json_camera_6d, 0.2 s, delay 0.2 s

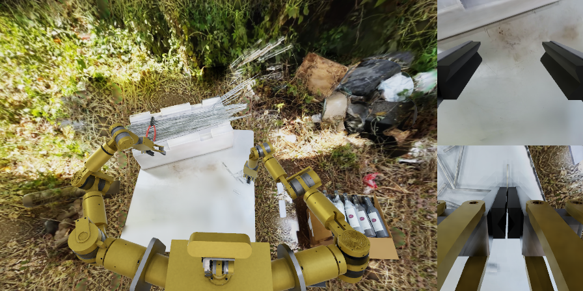R 195 230 1571, 3 51 86, 88 39 -26, 1. L -341 47 1392, 25 31 92, 97 -8 -24, 61. Camera 1462, -1 -54 -84
{"right": {"position": [0.195, 0.230, 1.571], "rotation": [0.466, -0.767, 0.441, 0.884, 0.387, -0.262], "gripper": 0.001}, "left": {"position": [-0.341, 0.047, 1.392], "rotation": [0.003, -0.948, 0.317, 0.967, -0.078, -0.242], "gripper": 0.061}}

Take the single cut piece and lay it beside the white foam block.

{"right": {"position": [0.181, 0.218, 1.548], "rotation": [0.460, -0.765, 0.450, 0.888, 0.388, -0.247], "gripper": 0.000}, "left": {"position": [-0.312, 0.062, 1.392], "rotation": [-0.013, -0.942, 0.334, 0.923, -0.139, -0.358], "gripper": 0.034}}
